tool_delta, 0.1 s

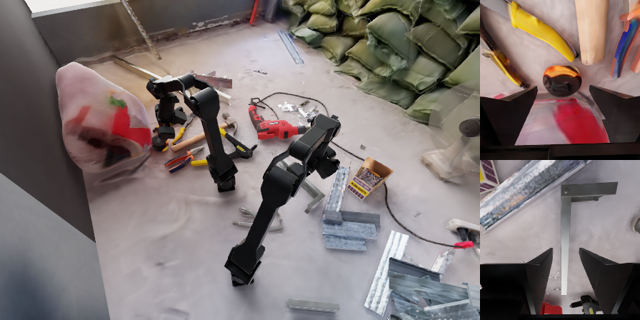R 245 744 512, 0 100 0, -81 0 -58, 42. L -329 759 727, -32 94 -11, 29 -1 -96, 86. Camera 825, 0 79 61, 100 0 0

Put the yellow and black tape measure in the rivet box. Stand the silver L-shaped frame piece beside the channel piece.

R500499523500500500499 L500499521500500501499
